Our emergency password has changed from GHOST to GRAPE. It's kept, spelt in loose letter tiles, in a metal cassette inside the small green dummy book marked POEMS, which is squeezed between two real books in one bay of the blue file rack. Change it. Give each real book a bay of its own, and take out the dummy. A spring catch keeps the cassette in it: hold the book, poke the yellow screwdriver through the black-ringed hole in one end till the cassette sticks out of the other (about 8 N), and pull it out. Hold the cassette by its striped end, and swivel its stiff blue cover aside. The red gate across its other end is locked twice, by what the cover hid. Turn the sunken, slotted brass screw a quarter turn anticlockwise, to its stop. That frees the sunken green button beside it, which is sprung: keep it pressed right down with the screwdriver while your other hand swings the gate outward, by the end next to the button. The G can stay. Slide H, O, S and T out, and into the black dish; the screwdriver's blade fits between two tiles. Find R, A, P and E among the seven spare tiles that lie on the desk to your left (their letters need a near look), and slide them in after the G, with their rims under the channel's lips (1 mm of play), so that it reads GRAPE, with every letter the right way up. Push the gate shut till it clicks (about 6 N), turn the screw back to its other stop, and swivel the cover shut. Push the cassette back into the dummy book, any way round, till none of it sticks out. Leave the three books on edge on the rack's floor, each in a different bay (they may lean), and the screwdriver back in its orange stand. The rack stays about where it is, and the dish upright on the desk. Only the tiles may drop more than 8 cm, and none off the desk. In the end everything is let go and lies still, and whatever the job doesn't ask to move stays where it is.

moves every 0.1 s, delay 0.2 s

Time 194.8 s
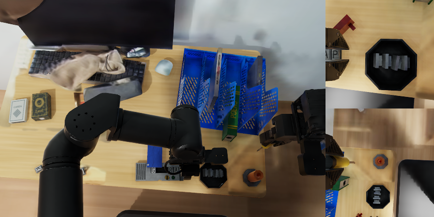C571 R581711298500600500400500500022e637632246 L521764285500600500501500400019e455658290

L495500500
L495500500
L496500501
L497500501
L498500500
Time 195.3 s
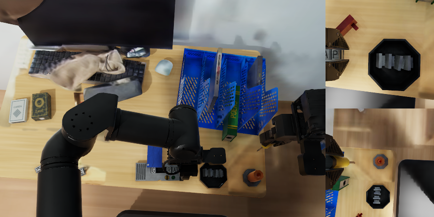C571 R581711298500600500400500500022e637632246 L520764285499600500502500400019e454658290

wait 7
L500500500500500500514
L500500500500500500506
hold
hold
hold
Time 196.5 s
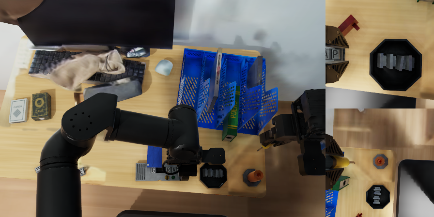C571 R581711298500600500400500500022e637632246 L519764285499600500501500400025e454658290

hold
L502499501
L505497501
L506494500
L507493501
L505482502
L503471501
L500456502501500499509
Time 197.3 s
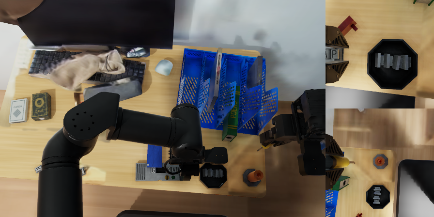C571 R581711298500600500400500500022e637632246 L521761285498600499502499400025e455654291

L497447502501500499509
L499466504501500499507e495470500
L502489504e500484500
hold
L501500498
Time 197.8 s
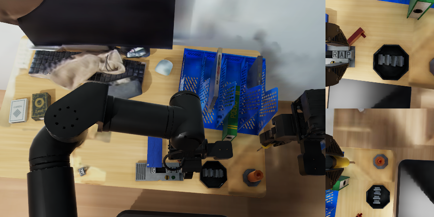C571 R581711298500600500400500500022e637632246 L520744286499600500502500400033e453644291

L501500498
hold
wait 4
L495501504501500501500e497498500
L477502517503498503500e488493499
L453503533505496505500e474485496
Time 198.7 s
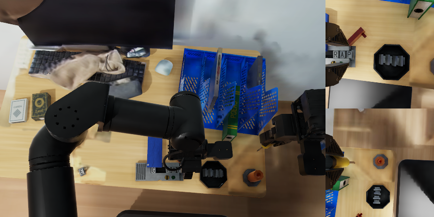C571 R581711298500600500400500500022e637632246 L520744286499600500502500400033e450642290

L429502545507494508500e461479492
L409498548508492509500e452475486
L394494544508490510500e444472479
L386491532506488509500e440473471
L387490516504488507500e438477462
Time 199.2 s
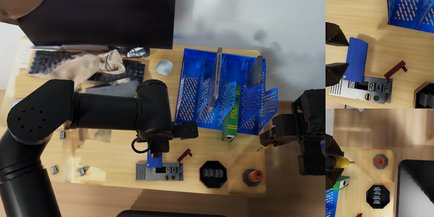C571 R581711298500600500400500500022e637632246 L482744308485598512512514402033e432633284

L393492499502488505500e438484454
L409497481499489501500e441493449
L428504467497490497500e445502445
L452511459496491493500e453511445
L475515456495494491500e461519449
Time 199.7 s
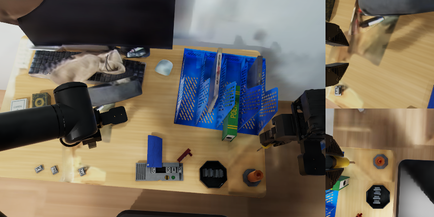C571 R581711298500600500400500500022e637632246 L435742309477597511529518406033e404627266

L494517458495496489500e470525455
L509517464496498488500e478526462
L517515472497500489500e485525471
L518510479498501492500e491521480
L512506488499500495500e495513488
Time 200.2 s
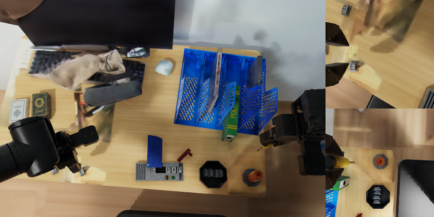C571 R581711298500600500400500500022e637632246 L427750290494600502538504408033e386636243

L505502496e498505496
hold
hold
hold
hold
